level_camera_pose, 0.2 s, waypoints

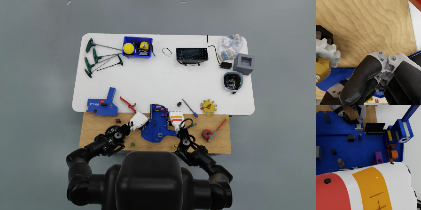R 63 1268 302, -63 75 18, 10 -16 98, 12, tips -40 132 182, -44 169 202, -46 125 145, -65 132 133, -87 137 128. L -60 1299 270, 51 85 -12, 52 -19 83, 0, tips 37 118 195, 39 156 206, 41 119 149, 61 124 139, 84 127 136. Camera 1306, 0 96 29, 100 0 0
R516817326437575518510484598012t500500500i500500500m500500500r500500500l500500500 L485825318551585488552481583000t500500500i500500500m500500500r500500500l500500500

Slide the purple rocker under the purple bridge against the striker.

R515818326436575518509484598000 L484826316550586487552483583000
